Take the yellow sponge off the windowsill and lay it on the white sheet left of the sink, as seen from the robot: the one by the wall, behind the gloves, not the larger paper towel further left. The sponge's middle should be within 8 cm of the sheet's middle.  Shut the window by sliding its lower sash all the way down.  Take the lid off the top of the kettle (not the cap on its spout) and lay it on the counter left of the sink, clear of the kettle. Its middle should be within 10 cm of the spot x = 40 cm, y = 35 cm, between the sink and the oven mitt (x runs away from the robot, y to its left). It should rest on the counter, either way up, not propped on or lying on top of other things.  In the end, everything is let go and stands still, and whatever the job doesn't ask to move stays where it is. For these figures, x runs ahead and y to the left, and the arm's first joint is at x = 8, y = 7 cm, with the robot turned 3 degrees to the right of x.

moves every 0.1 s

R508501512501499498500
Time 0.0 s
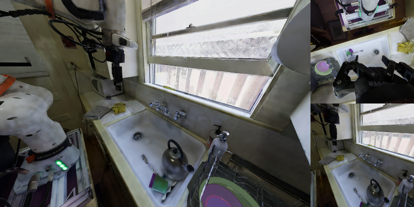C527 R460534357489599495455499589087e360464308

R516502525503498496500
R524503537504497494500
R527503545505497493500
R529502549506497494500
R523500540505499496500
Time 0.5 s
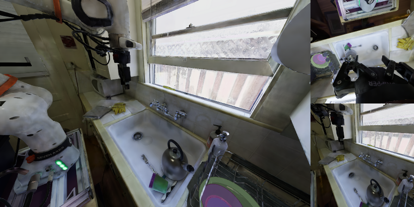C527 R467536367497600498451500587087e364462310

R524500540505499496500
R525499542505499495500
R528499547506498494500
R522499539505499495500
R523500540505499495500
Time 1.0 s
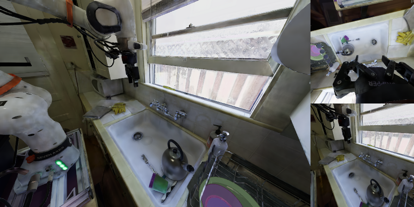C527 R475537380503600503448499585087e371460314

R525500542506499495500
R528499547506498494500
R523499540505499496500
R523500541505499496500
R525500543506499495500
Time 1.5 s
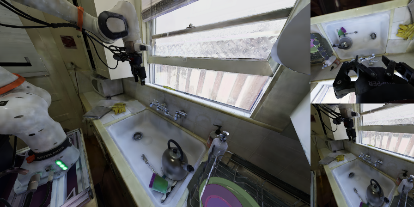C527 R483538392510599508445499583087e378459319

R528500548507498494500
R523499540506499495500
R523500541505499496500
R525500543506499495500
R528500547506498494500
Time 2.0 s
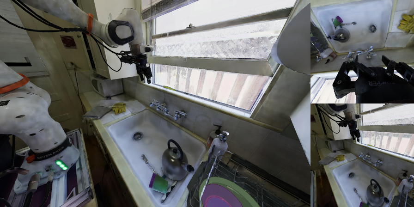C527 R491539405518597514442499581087e384458324

R523500540506499496500
R524500541506499496500
R526500543506499495500
R528499547506498494500
R523500540505498496500
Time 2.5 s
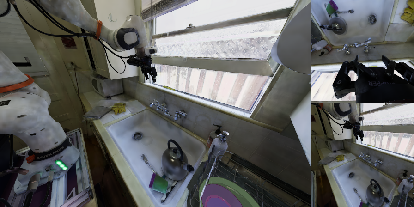C527 R499540418524595520439499579087e392458331

R524501541505498495500
R527500543506498495500
R529500547506498494500
R524500539505498495500
R525501541505498495500
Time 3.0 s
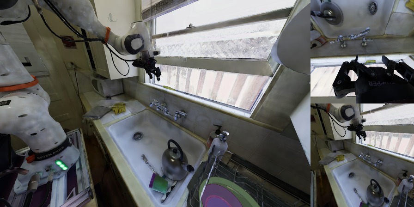C527 R507541431529592525436499577087e399460338

R527500542505498494500
R530500546506498493500
R526500538505498494500
R527501539504498494500
R526500538504498494500
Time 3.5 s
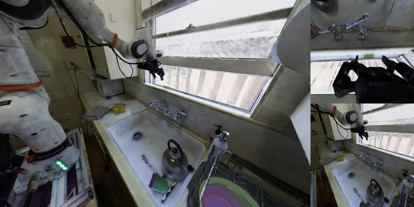C527 R515542443534589532434498575087e407463344

R526498537504498494500
R524499534503498494500
R520499528502498495500
R518498524502498495500
R515497521502499496500
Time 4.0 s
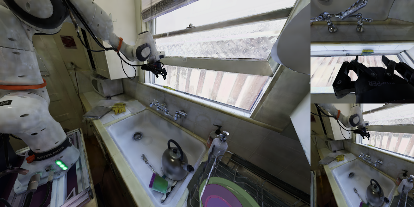C527 R520543453537586535432499574087e412466350

R514497518502499496500
R512497516502499496500
R511497515501499496500
R511498514501499496500
R510498514501499497500
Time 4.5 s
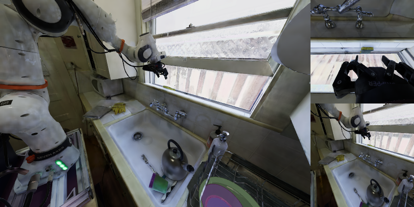C527 R523543456539584537432499573087e414468352

R509498513501499497500
R508497510
R507497508
R506497506
R505497505
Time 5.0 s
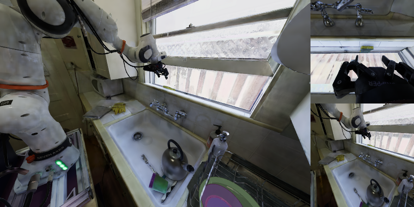C527 R524543458539584538431499573087e416469353

R504497505
R504497505
R504498504
R503499503
R502500502
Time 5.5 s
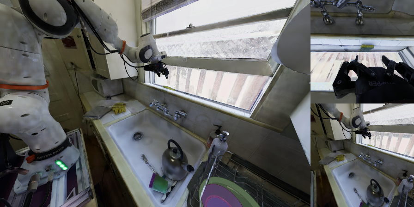C527 R525542459540583538431500572087e416469354

hold
hold
hold
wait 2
R502510503501503499500
R505520507502506498500
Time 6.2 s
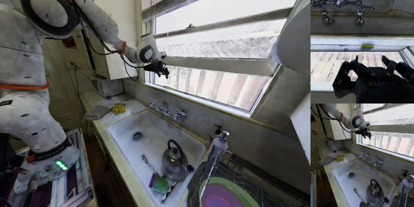C527 R526543460541583538432500573087e417470355

R509534511504509496500
R512544513504510495500
R510539509503508496500
R512538509503508497500
R514534509503508497500
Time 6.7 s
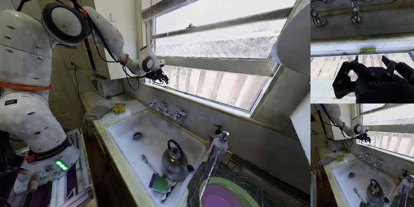C527 R529556465549579537440500580087e420475361

R513523505502506497500
R516520507501504498500
R518517508501503498500
R517512506
R517511506
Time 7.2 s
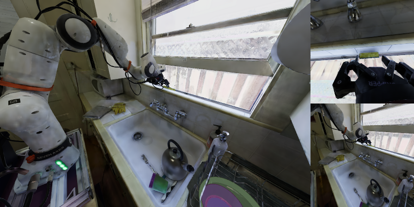C527 R533564468552577536443500582087e423480367

R516511506
R516510506
R513507504
R513506503
R512505502
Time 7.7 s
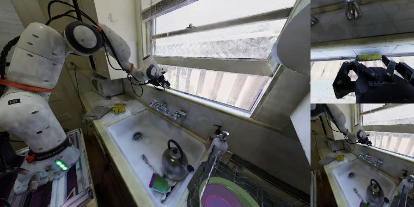C527 R536568471553577536443500582087e426484370

R512505501
R513506501
R513507501
R511506500
R509505499
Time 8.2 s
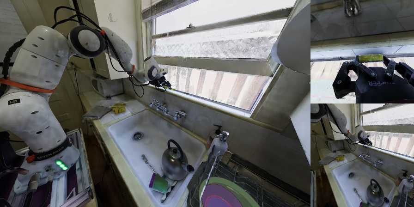C527 R538570472553577536443501582087e427487371

R506502498
R505500497
R505499497
R504499496
R504500497
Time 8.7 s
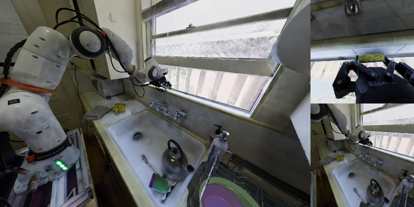C527 R539570472554576536444501583087e428487371

R502501498
hold
hold
hold
hold
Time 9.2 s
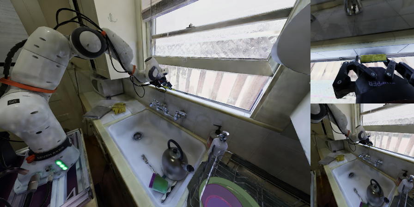C527 R540570472554577536445500583087e428488371

hold
hold
R499500500499499500460
R499500500499500500460
R499500499499500500460
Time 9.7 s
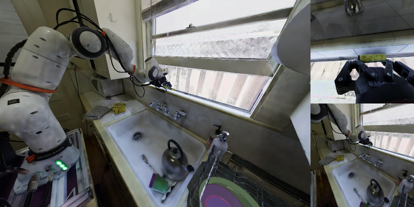C527 R540570472553576536444500583070e428488371

R499500499500500500460
R499501499499500501460
R499501499499500501460
R499501499500500501460
R499501499500500500460
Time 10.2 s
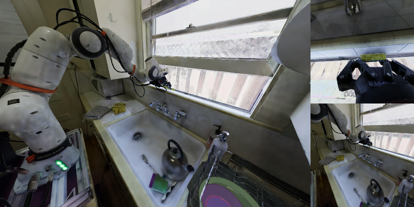C527 R540570472553577536444500583061e428487371

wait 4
R493490493
R487479487
R474467480
R462455473500498500490
R451459472500495500490
R444467472500493499490
